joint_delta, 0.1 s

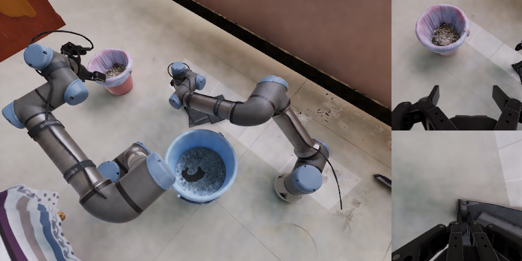R joints -32 -141 -61 -75 94 30, 500 133 30, -13 -6 -99, 45 -89 0, 11. L joints -46 -54 -111 -85 71 40, 374 507 426, 46 -1 -89, -1 -100 1, 88. Camera -203 29 1126, 43 2 -90, 3 -100 -1

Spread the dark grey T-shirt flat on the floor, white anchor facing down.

R500504504492500500489
